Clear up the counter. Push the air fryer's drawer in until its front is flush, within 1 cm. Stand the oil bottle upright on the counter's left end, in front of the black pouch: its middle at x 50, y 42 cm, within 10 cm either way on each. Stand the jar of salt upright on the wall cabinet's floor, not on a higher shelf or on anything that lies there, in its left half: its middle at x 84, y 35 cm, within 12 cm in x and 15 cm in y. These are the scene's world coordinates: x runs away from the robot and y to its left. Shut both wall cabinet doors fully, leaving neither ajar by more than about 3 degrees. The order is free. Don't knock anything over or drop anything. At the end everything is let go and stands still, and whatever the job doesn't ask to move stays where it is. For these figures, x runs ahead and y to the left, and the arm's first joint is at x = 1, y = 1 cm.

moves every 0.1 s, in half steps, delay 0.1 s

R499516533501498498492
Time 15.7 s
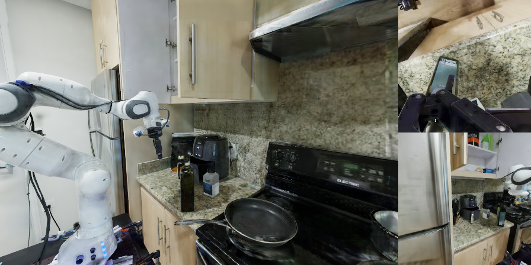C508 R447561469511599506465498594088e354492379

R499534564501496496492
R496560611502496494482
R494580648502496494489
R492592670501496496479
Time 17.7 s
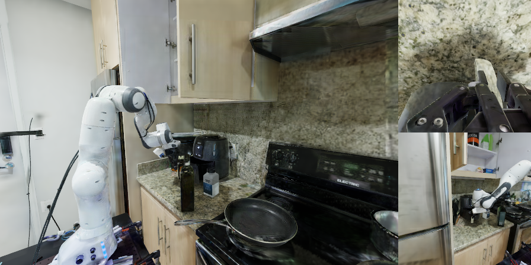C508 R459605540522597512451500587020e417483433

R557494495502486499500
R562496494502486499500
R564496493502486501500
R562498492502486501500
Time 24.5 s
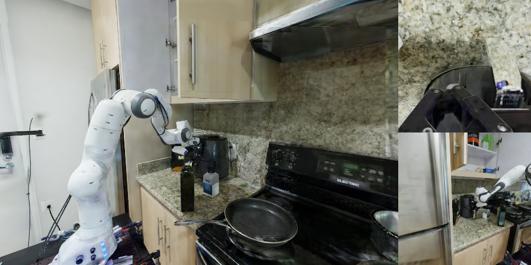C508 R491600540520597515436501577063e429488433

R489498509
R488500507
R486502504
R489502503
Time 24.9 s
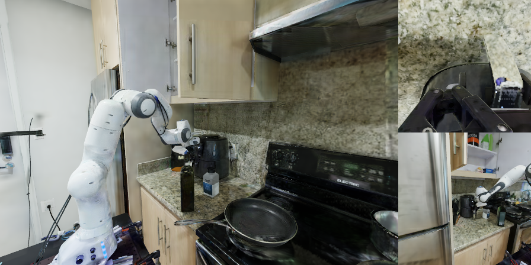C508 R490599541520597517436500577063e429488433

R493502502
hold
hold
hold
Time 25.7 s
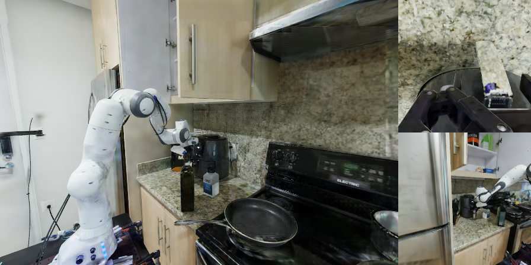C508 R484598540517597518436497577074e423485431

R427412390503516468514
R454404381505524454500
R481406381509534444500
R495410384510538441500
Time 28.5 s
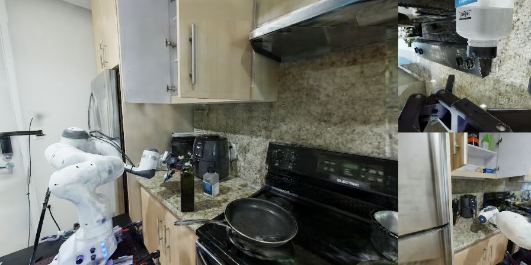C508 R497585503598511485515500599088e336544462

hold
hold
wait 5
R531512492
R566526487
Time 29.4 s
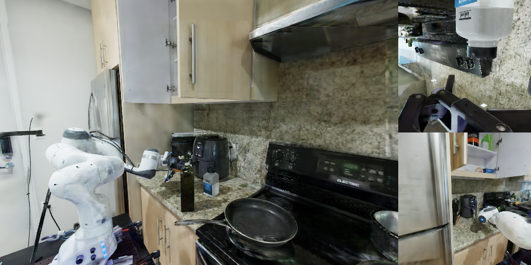C508 R498585503598510484516500599088e338546465

R605538481
R632542481
R633532485
R621522492
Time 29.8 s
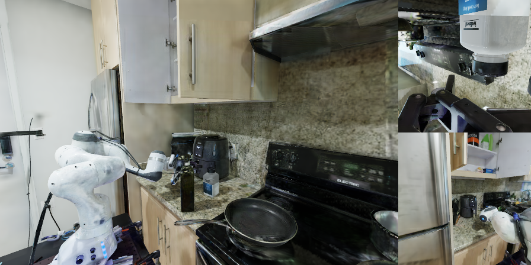C508 R513591498598511482518500598088e347552472

R580510504e571538545
R546504513e541520524
R516500519502494501500
R501494519502494501500
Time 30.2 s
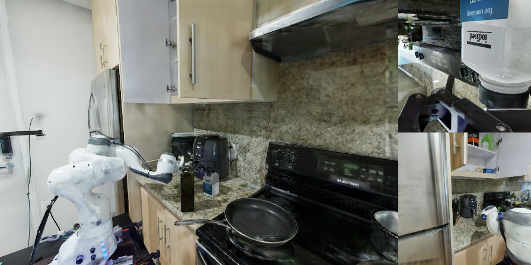C508 R524593496598510482518501598088e357558479

R498492516501494502460
R497492512501496502460
R498492508501496502460
R498492508501496502460
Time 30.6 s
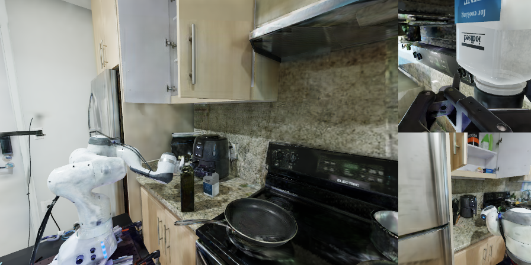C508 R524593498598510483517501599066e357558479

R498492506501496502460
R498492501502498501460
R498494499502500501460
R498494499502500501460
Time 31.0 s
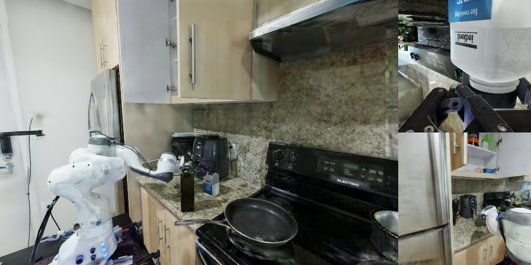C508 R524593499598510484516501599056e357558479

R498494499
R499494498
R499494498
R499494498
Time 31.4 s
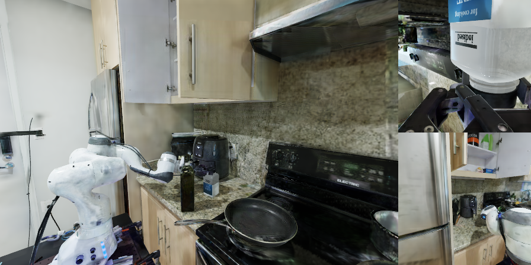C508 R524593499598511485515501599056e357558479

R499494498
R499494498
R501494498
R501494498
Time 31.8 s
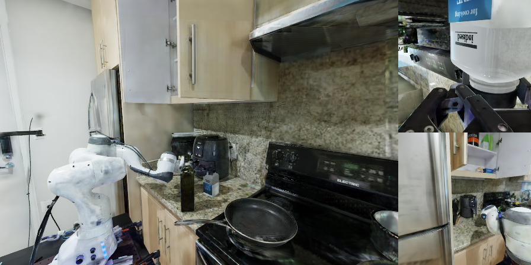C508 R524593498598511485515500599056e357557479

R500494500
R500496500
hold
R496464501
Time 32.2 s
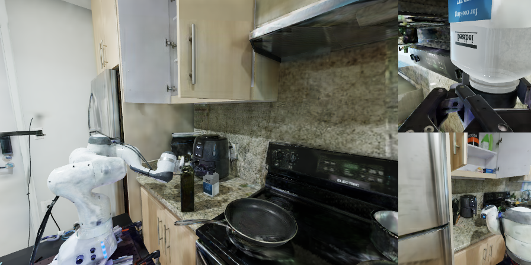C508 R524593498598511485515500599056e357556479

R492430500
R485382502
R476352504498498501490
R464338509497494503490
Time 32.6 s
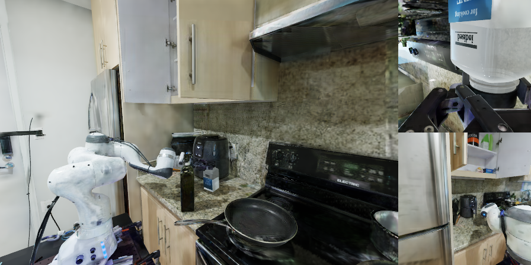C508 R523578500599508486514499599056e354551477

R457336511498490508490
R450344517498486508490
R447348525497482510490
R445350533497480510490
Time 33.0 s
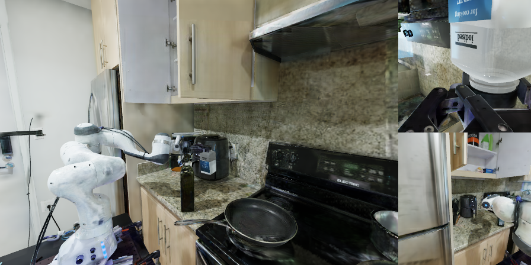C508 R516551501599507490510499600056e348536470

R446350539496478507490
R446346543496476507490e477386411
R446344545496476507490
R447340548496476505490
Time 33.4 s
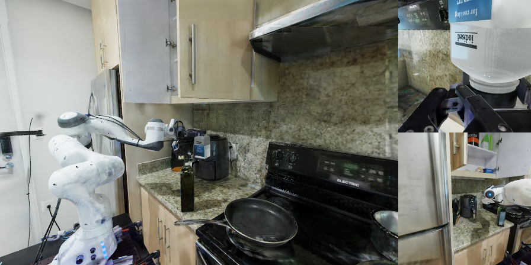C508 R508527504600508500500499600056e343520457

R446336551496476505490
R447330556495476503490
R447322562496476501490
R447316564496476501490
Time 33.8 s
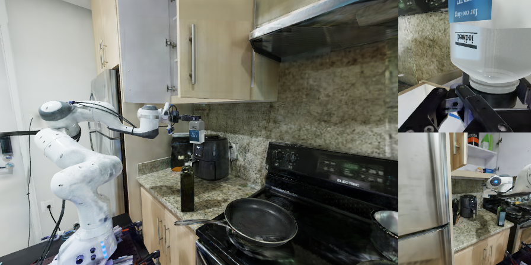C508 R499504506599510510490499599056e342506441

R446312566496474501490
R444308567496474499490
R441304569498474499490e552430411
R439302570498474499490
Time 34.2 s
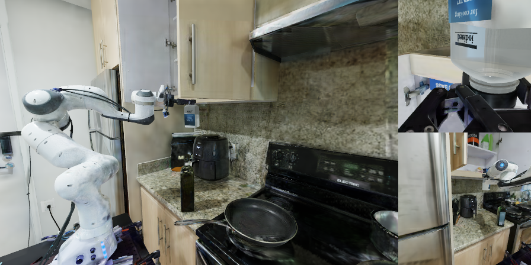C508 R492480510597511520480500598056e346495425

R435298571498474499490
R433300571501474498490
R431304568501474498490
R439328564501476498490
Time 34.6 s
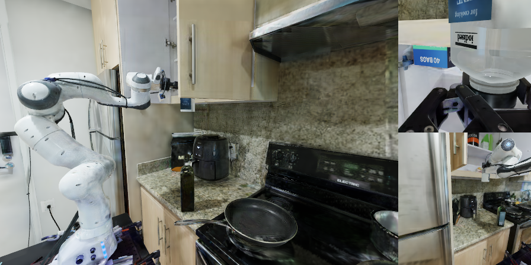C508 R486456515595511528471500596056e353488415

R445350557501478498490
R455392550501482498490
R463422542501486498490
R465442536501488496490
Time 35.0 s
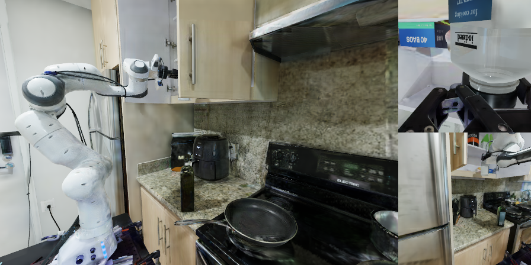C508 R483444518593512533466500594056e358484411

R464450532501490496490
R461450529504492495490
R459448528504492495490
R462452525504492495490
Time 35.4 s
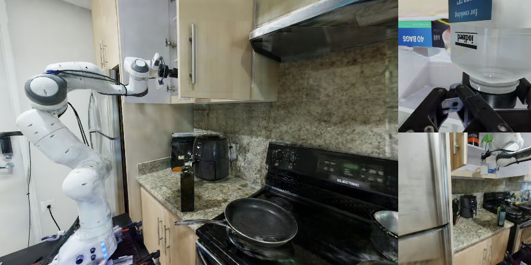C508 R482442520593512535464500593056e360484411

R472466519501494496490
R487484511
R499498504
R506504500
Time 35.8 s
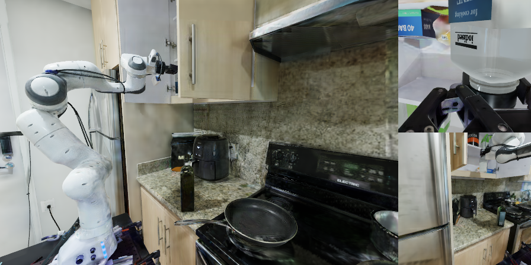C508 R478437522592510538462500592056e360484411

R507506498
R507504498
R503500497
hold
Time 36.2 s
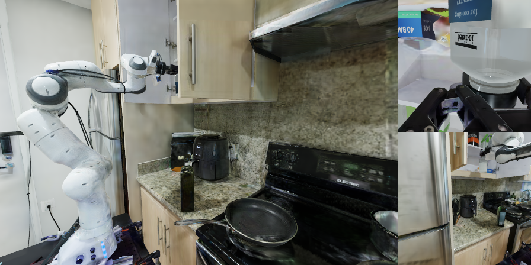C508 R479438523592511538462500592056e360483411

R499498496
R499498498
R497468518501490498490
R496438538501478498490
R499404577500460500490
R506382612502446501490
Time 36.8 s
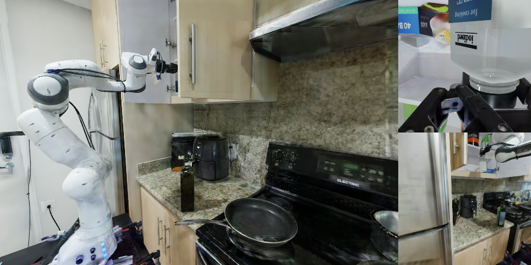C508 R477432525590510543457501590056e365482412

R530404647502442501490
R552434672502442501490
R568472689501446502490
R572492696503448503490
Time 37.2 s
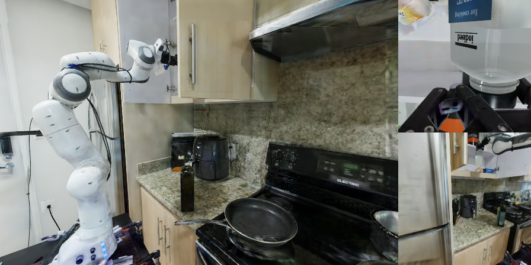C508 R482421542577511562437502578056e385478415

R566498695506450502490
R558494688506452500490
R546494662506462500490
R539494637507472498490
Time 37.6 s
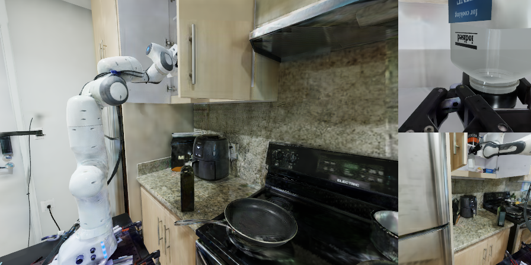C508 R493423565563513576423501564056e409480428

R532504615507482498490
R526510601504488499490
R508506577502492499490
R490500557502494499490
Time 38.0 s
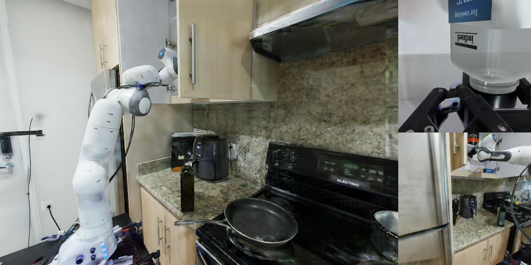C508 R501426576559512580420500559056e423488439

R476494541503494497490
R469492531
R465506528
R463522529
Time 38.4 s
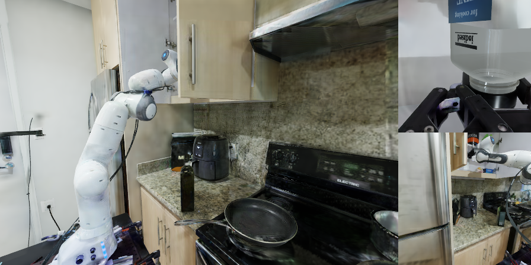C508 R503425578558511580419499559056e426491443

R465530528
R471534523
R472528517
R476524512
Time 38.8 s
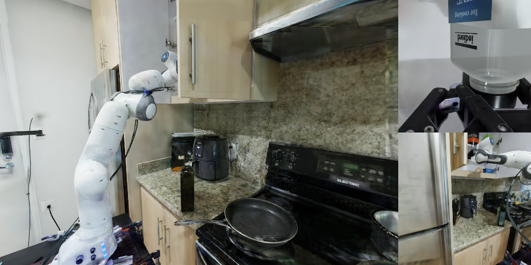C508 R502428581557511581418500557056e426491443

R476516506502500501532
R474512505502500501532
R474508505502500501532
R475518508499500502524
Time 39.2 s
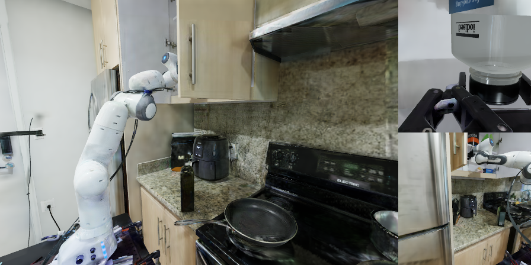C508 R501427580557509582418501557073e425490442

R480528513499500504515
R483536516499500504507
R485538517
R490536514
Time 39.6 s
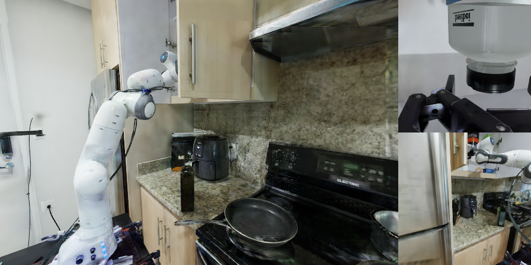C508 R499426580557508582418500557088e424490441

R495532509
R499520504
R500510500
hold
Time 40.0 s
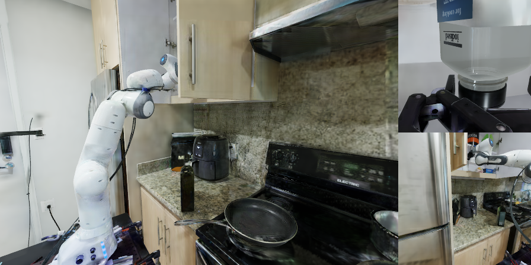C508 R498431581557511582418500557088e424489440

hold
hold
hold
hold
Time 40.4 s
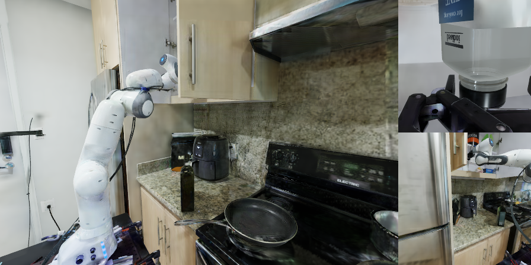C508 R498431581557511581418500557088e423488440

hold
hold
hold
hold
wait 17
